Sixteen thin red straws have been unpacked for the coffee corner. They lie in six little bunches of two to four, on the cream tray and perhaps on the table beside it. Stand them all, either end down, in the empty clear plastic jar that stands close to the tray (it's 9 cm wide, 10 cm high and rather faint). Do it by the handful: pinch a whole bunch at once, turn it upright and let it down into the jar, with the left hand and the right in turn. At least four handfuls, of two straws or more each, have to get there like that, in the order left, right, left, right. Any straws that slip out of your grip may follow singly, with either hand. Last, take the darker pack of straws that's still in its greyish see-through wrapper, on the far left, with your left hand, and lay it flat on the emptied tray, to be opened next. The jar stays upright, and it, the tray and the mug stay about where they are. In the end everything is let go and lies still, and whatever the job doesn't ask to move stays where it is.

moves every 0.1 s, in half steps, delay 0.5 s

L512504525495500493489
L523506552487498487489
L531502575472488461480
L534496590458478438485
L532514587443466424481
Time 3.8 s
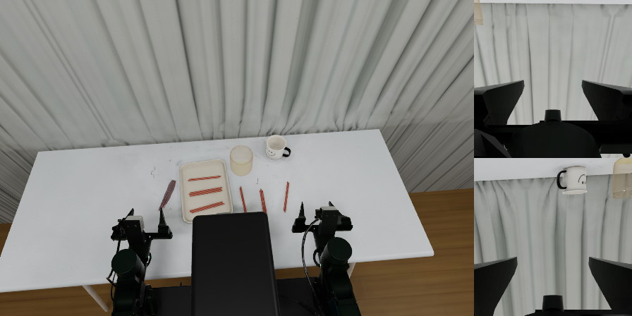C556 R560702344497513599400497497084 L431700338500509600400503499085

L531538575433458421488
L530550567429448427482
L530556563426442433487
L531560557425434441484
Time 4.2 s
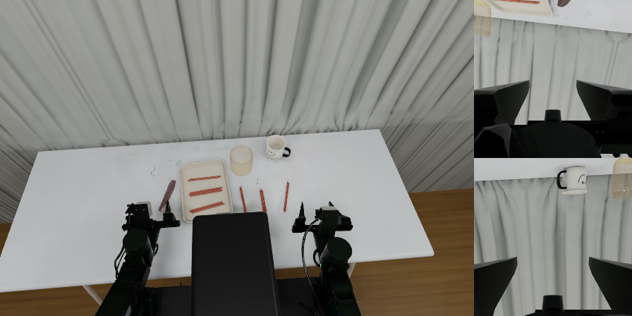C556 R560702344497513599400497497084 L437704348501528596402518496065

L531566553425428447490
L528568545424422457495
L526568539423418467500
L525576535426422479500
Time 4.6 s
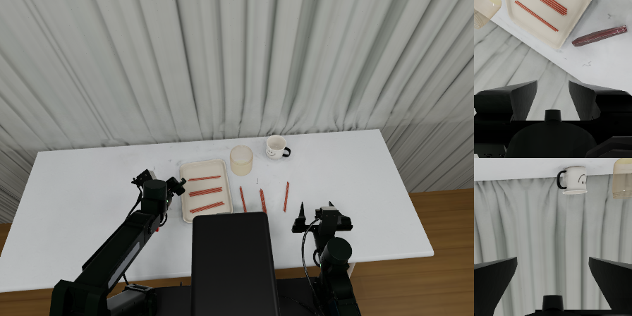C556 R560702344497513599400497497084 L443709363500562579420548463046

L521584532431426487500
L512572517452450495500
L506558503472474499500
L500528498488490501500
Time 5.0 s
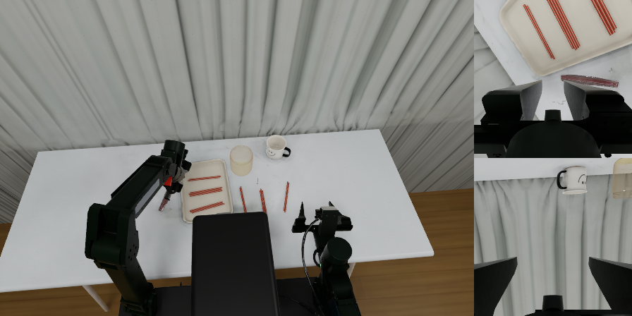C556 R560702344497513599400497497084 L451721378500593536470535411031

L498514496494496501500
L497506494
L497506494
L497506494
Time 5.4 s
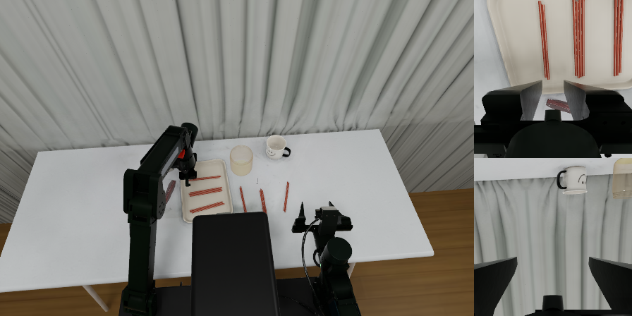C556 R560702344497513599400497497084 L455735387501600503508503400031

L497506494
L497506494
L496504496
L496502500
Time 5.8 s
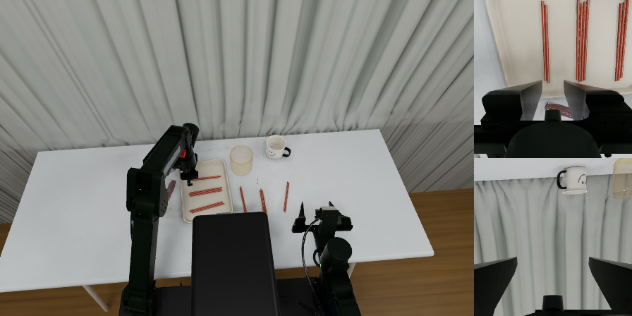C556 R560702344497513599400497497084 L456737387501600501511501401031

L498502500
hold
hold
hold
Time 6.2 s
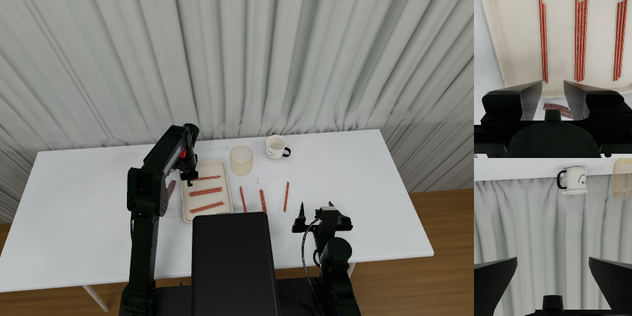C556 R560702344497513599400497497084 L456737387501600499511499401031

R494504526492500501488 L493516509
R485508549484500502488 L488534519
R481508571465504505478 L490548517
R480510580447508507484 L495550512
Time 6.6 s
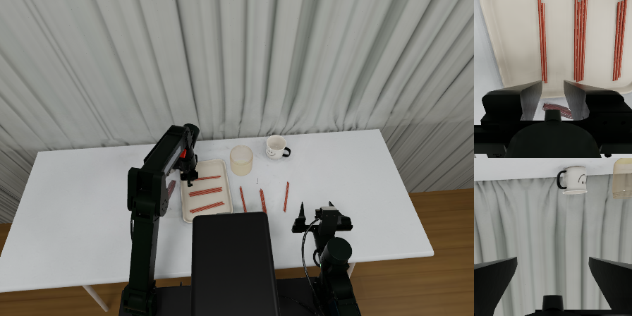C556 R560702344497513599400497497084 L456738386501600499511499401031

R480532578431510507479 L499540506
R482554567423510509485 L500534502
R483568557419512506479 L502518502
R483572553417512506486 L500508502
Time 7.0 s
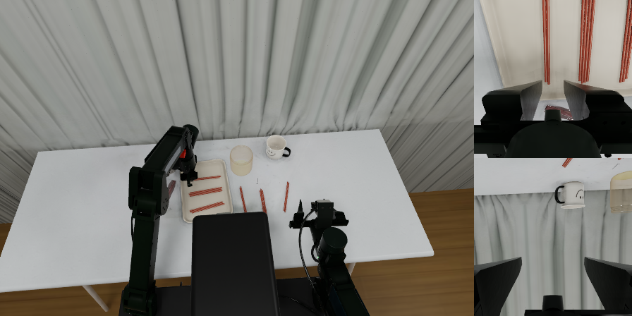C556 R558706350496526596400497497069 L454742388500600498513498401031

R483576547417512504492 L500508500500502500470
R486578541417514504500 L500508500500502500470
R487586533424514501500 L501508494498502500484
R487590527430512499500 L501508494
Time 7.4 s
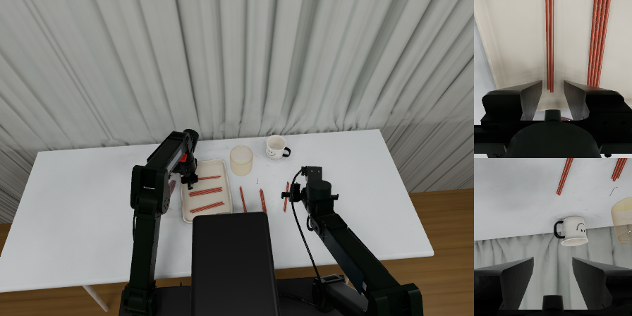C556 R554711366499565576400493505041 L454748389500600499513499401031

R491576515454508500500 L503482494
R496560504476504500500 L505454494
R500530500490502499500 L520412504511520495497
R500514500 L535378513523538490497
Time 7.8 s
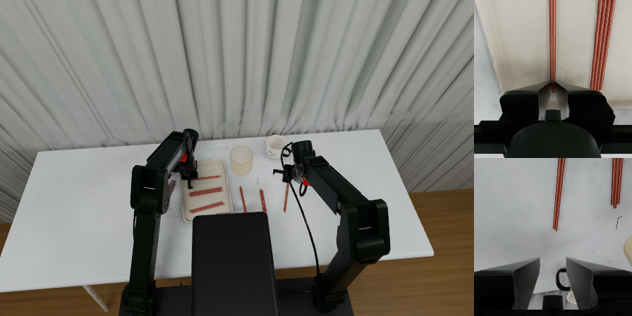C556 R551725379501594535401495515030 L454748390500600500513500401005

R502506498 L548372521540562486497
R502508498 L556390519548578486497
R502508496 L560406526557586491497
R500508496 L563410532565588496497
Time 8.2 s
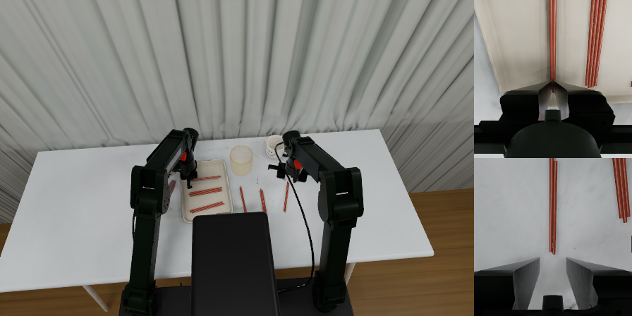C556 R549738383502599510402500520030 L454745389500600498511498401005

R500506496 L569412537570586503497
R500504498 L573412539576582507497
L577414539579578516497
L579414540584576520497
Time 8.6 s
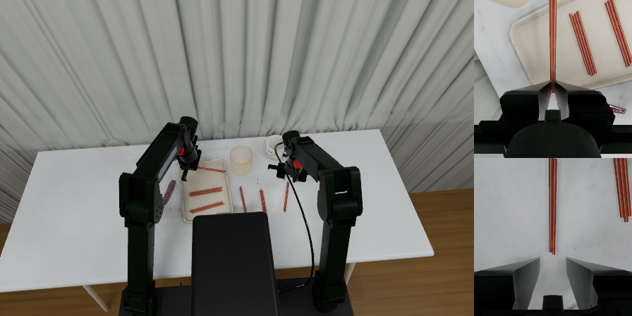C556 R549738383502600510402500520030 L461724391511598519474521406005

L579416540588570526497
L581416538591564531497
L579420536595556535497
L577422535599550540497
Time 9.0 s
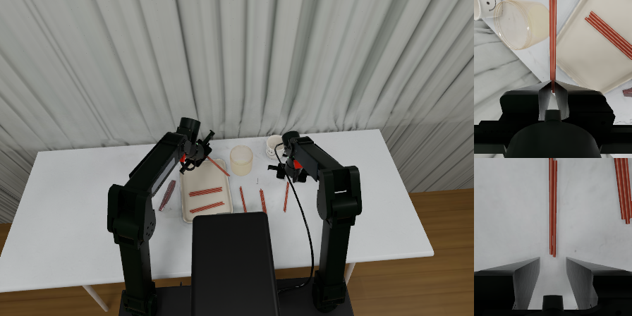C556 R549739383502600508402500520030 L473712395526585546432550446005

L579426536595540539497
L583432536591532539497
L568452527564520526497
L554462519541510514497
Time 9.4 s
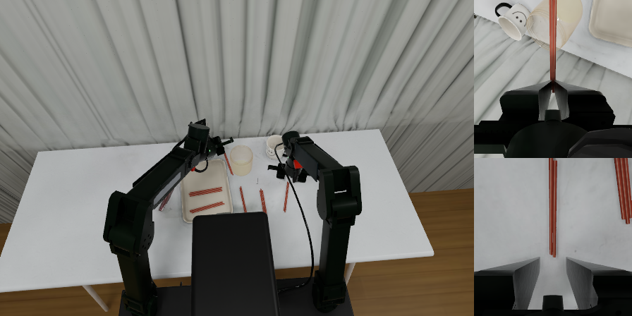C556 R549739383502600508402500520030 L487702400539561569413548507005

L533466511524506504497
L513468507514502499497
L504470504508502497497
L504472504508502497497
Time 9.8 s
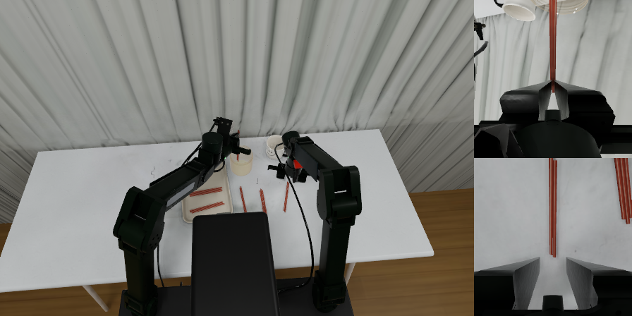C556 R549739383502600508402500520030 L502695406547533582412511546005

L506476503506502497497
L506476503506502497497
L504480500506502497497
L502486500
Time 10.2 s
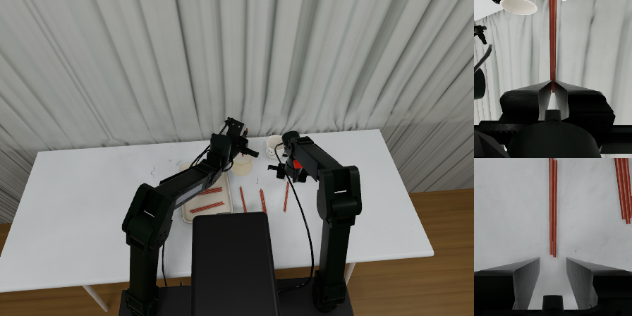C556 R549739383502600508402500520030 L507694407548527584413501550005

L502490500
L502496498
L502496498
L502496500
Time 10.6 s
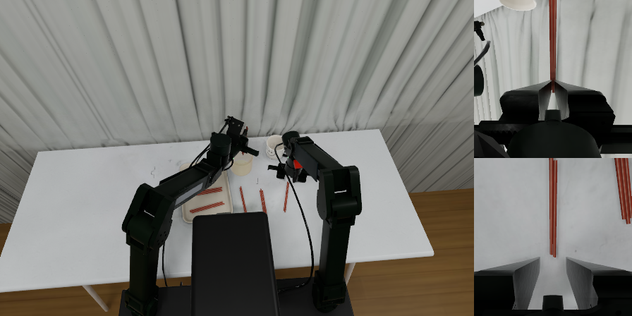C556 R549739383502600508402500520030 L507693407548525584413501549005

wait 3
R500518498 L498522498
R500536498 L497548494
R500548498 L493590491
R502550500 L493622493
R502538504 L492612495
R502530504 L494588497
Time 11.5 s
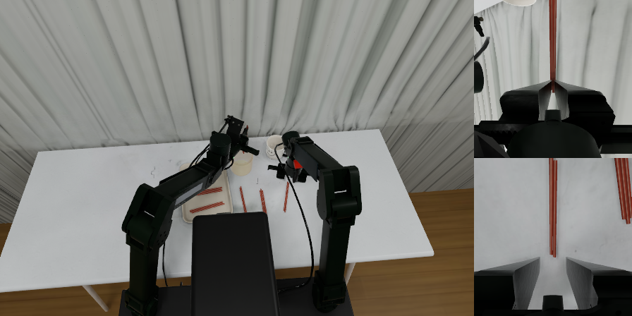C556 R549739383502600508402500520030 L507691407549523584413501550005

R504516502 L496558500
R504510502 L496548498
R504510502502500500471 L496530498500500500535
R504510502502500500471 L496518500498500502535
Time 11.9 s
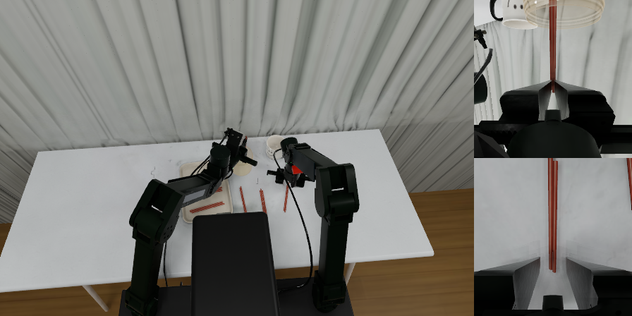C556 R549747382502600508402501520030 L507705406549523584413501550005

R506510497500500498485 L496512500498498502525
R509510495 L496514500498498502507
R509510495 L496514500
R507510495 L498512498
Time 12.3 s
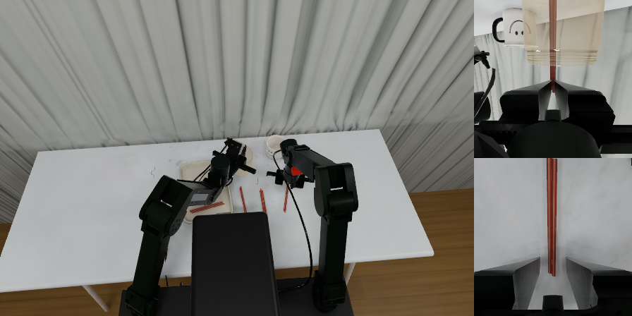C556 R548749383502600509402500520023 L506717406549522584413501550009

R507510495 L498510498
R504480496 L482498476496500500500
R502450498 L466484455
R483404506509490509497 L441476442468490481500
